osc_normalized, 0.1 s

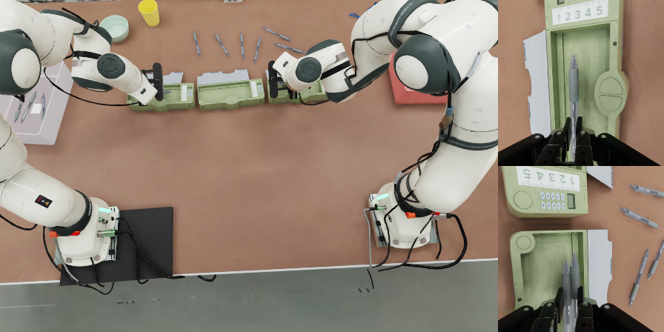R 481 -193 60, 50 2 -86, 86 2 50, 20. L 466 343 58, 37 0 -93, -93 1 -37, 10. Camera -247 -3 1105, 35 -2 -94, -5 -100 0

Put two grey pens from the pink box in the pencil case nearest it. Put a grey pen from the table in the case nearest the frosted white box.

[0.000, 0.000, 0.000, 0.000, 0.000, 0.000, 1.00, 0.000, 0.000, 0.000, 0.000, 0.000, 0.000, 1.00]
